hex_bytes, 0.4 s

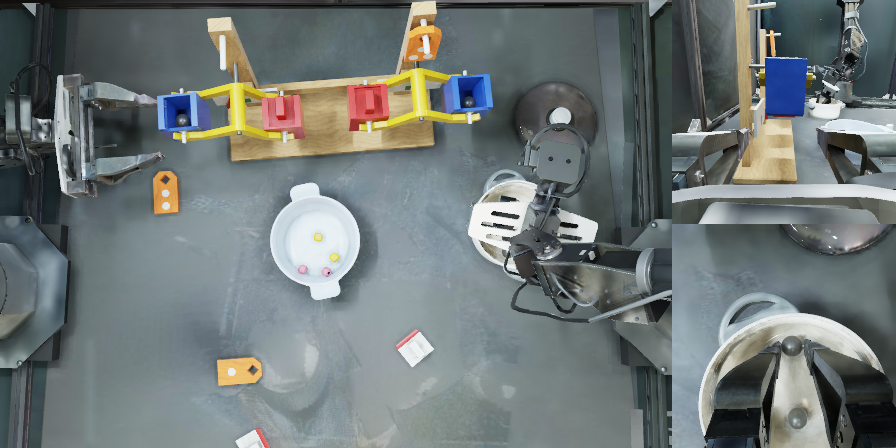R 236 837 119, 8 89 45, 98 0 -17, 17. L -239 743 204, 99 -5 9, 9 -3 -100, 59. Camera 857, -1 99 12, 100 1 0

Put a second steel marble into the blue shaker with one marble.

807807732800800800FFF80080080080080080000E
